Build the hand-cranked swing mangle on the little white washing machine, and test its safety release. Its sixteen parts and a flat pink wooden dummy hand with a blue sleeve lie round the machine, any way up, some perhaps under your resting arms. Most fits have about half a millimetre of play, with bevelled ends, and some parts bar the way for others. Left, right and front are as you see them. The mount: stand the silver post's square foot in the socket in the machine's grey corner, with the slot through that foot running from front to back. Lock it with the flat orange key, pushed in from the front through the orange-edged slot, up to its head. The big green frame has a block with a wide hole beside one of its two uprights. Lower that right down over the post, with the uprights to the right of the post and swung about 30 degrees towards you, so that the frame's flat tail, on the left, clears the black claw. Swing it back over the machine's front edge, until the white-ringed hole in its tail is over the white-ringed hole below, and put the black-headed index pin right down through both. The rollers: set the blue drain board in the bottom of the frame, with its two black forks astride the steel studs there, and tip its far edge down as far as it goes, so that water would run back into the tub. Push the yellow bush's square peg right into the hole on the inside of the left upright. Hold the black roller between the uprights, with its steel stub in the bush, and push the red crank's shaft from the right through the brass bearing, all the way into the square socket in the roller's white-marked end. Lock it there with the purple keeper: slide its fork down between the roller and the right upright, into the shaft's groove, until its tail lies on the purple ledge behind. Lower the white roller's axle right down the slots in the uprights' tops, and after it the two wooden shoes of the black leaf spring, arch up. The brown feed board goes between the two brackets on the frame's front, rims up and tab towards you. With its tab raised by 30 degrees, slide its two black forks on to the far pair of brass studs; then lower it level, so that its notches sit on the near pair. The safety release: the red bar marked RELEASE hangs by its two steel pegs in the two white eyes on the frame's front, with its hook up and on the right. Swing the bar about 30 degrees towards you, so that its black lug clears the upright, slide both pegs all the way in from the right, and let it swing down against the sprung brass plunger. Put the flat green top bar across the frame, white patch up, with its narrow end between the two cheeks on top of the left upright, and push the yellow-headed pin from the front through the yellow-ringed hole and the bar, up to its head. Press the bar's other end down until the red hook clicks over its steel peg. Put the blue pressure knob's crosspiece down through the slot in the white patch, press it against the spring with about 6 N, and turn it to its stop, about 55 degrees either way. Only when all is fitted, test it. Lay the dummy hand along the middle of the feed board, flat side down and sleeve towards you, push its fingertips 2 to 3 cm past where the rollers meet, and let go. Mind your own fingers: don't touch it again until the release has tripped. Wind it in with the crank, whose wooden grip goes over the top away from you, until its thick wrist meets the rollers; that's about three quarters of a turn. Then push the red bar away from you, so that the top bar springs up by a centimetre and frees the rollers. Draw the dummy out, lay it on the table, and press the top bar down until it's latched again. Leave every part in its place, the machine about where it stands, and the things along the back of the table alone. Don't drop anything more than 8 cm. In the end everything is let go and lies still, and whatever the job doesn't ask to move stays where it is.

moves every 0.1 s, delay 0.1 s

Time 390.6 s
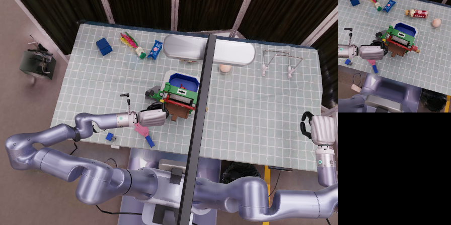C573 R633727309450572548502446584003e622660236 L492734326519571567595504469014e390676273

L502500508
L502500508
L502500508
L502501507
L502501507
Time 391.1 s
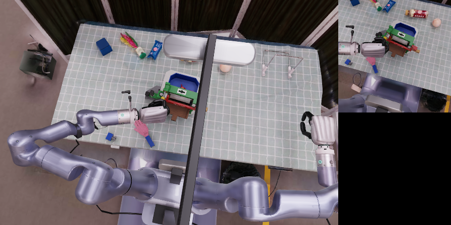C573 R633727309450572548502446584003e622660236 L493734330519571567595504469014e391676275

L502500507
L502500508
L502500508
L502500507
L502501507
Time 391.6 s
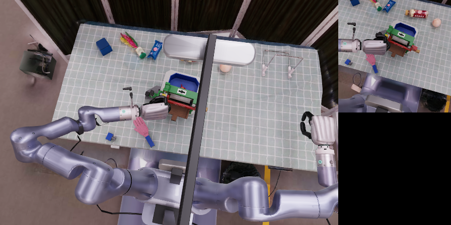C573 R633727309450572548502446584003e622660236 L494734333519571567595504469014e393677278

L502501508
L502500507
L502500506
L501500504
L500500502
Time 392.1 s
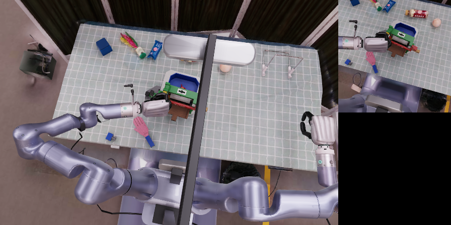C573 R633727309450572548502446584003e622660236 L495734336519571567595504469014e394677280

hold
hold
L500501501500500501525
L500501501500500501525
L500500501500500500514
L500500500499500500505
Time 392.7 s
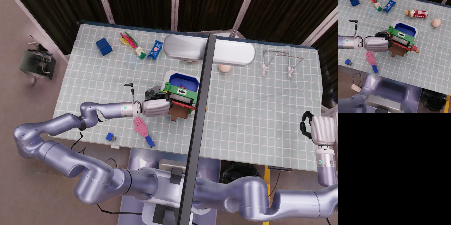C573 R633727309450572548502446584003e622660236 L495734336518572567595505469026e394677281

hold
hold
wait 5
R488493505497497502500 L498495495
R475487510495495504500 L497490491
R469482513494494503500 L496488490
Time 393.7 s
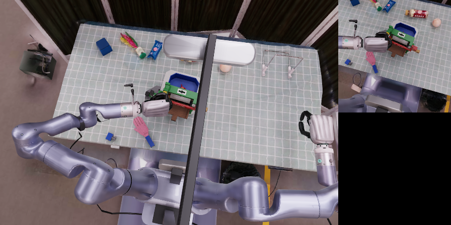C573 R630725310447572544501448586003e621657237 L495733335519572567595504469027e394675280

R479488508495496502500 L496492494
R479488508495495502500 L497496496496499499526
R474488510493494504500 L498498496493497498526
R469484513493493504500 L499498494492497497515
R480489508496496501500 L499499496495498498500
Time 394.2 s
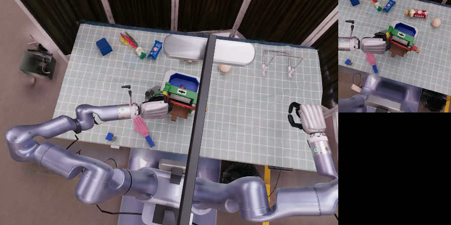C573 R616719315438572531496458591003e616644241 L494730331519576562596500471049e392672278

R479490508496496502500 L499502498494498497500
R473489511493495504500 L500504498490498496500
R468485514493493503500 L500505498488497496500
R479489509496495501500 L501502498493498497500
R479490509496495502500 L501502498493498497500
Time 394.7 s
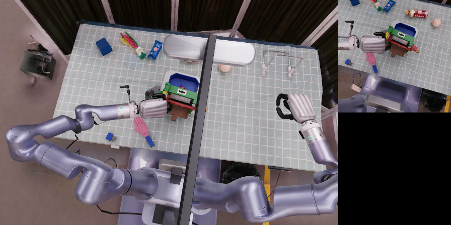C573 R603713320432571518490467594003e610634243 L493731330520584551597491476049e392672278

R473489511494494504500 L501503497490497496500
R467486514494493503500 L501503496489497496500
R478491509496495501500 L501502497493498497500
R478491509496495502500 L501502498493498497500e499506498
R473490511493494503500 L501503496490498496500
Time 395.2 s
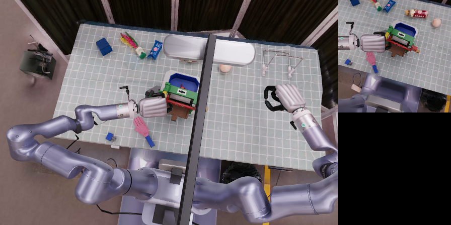C573 R590709325427568505484475596003e605628244 L493733328523590538597482482049e393672278

R468487514494493503500 L501502496490498495500
R479491510496495501500 L501501497493498496500
R479492509496495502500 L502501497493498497500
R473491512494494503500 L502502495490497496500
R467489514494492503500 L502502495489497495500
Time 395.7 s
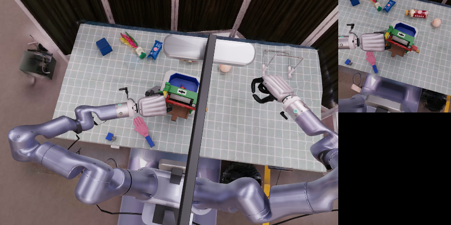C573 R577704330422562490476485596003e601625246 L494734327528593524596474490049e393674278

R478493510496494501500 L501501497492498496500
R478494509496495501500 L501500497493498497500
R472493511494494503500 L503500495490498496500
R465490514494492504500 L503500495489498495500
R477494510496495502500 L502500497493498497500
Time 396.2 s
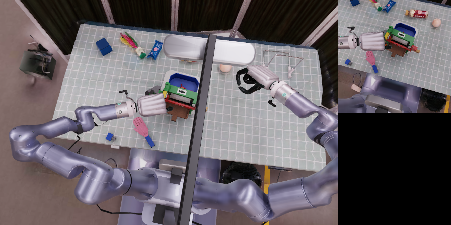C573 R563700335420554476467494594003e600625251 L494734324534594508594466499049e393674278

R478496509496495501500 L502500497493498496500
R473495512494494503500 L502500495490498495500
R466492514494492504500 L502500495489497495500
R476495509496494502500 L502499497493498497500
R476496508496494502500 L502499497493499496500
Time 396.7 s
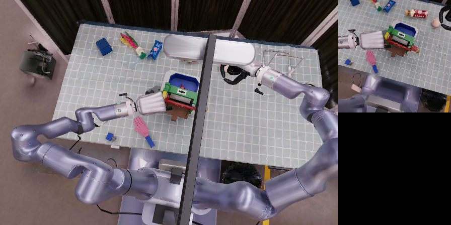C573 R549697341419546463459501591003e597627261 L495734322540591495591460509049e393675279

R471495511494494504500 L502498496490498495500
R464495512494492504500 L503498495489497495500e499507497
R475497508496494502500 L503498496493498496500e499507496
R476498508495494502500 L502499498494499497500
R472496511493494504500 L502497497491498495500
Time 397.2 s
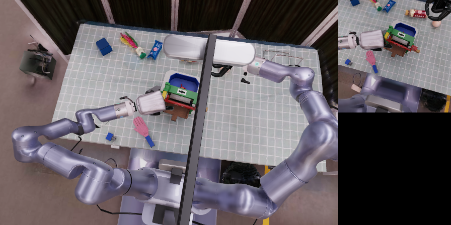C573 R536694346421537452450507587003e591630272 L496734320547587483588456519050e393677278

R465496512493492504500 L502497496489498495500
R476499507496494503500 L502498497492498496500
R475500507496494503500 L502498498494498496500
R470499511493494504500 L502497497491498495500
R464499512493492504500 L502496497489498495500
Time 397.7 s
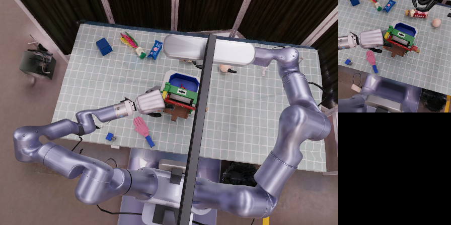C573 R522692351423525441442512580003e584637284 L497733319554579471584453529050e393678278

R475502507495493502500 L501497498493498496500
R489503501499496500500 L502495497490498494500e499507497
R498502499 L503494496485497492500
L503492497484497491500
L503491497483496490500
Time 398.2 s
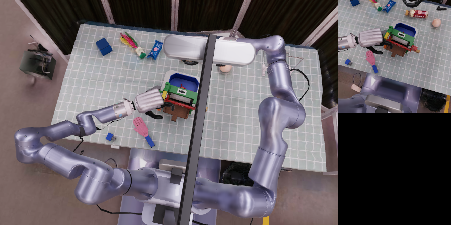C573 R514692353427520434436515575003e576646292 L498730317564564457577452543050e393680278

L502491498484496491500
L502491498483497491500
L502490498483497490500
L501490500484497490500e500509495
L500489501484496489500
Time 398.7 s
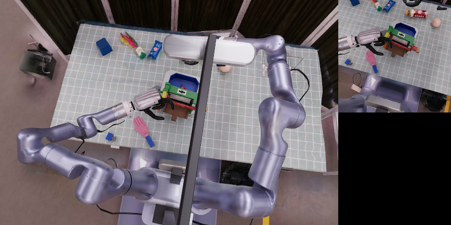C573 R514692354427520434436515575003e576646292 L499725316575536445566457562050e393682278

L500490502485496490500
L499489502484497489500
L498489502484497489500
L498489504484497489500
L498489504484497489500
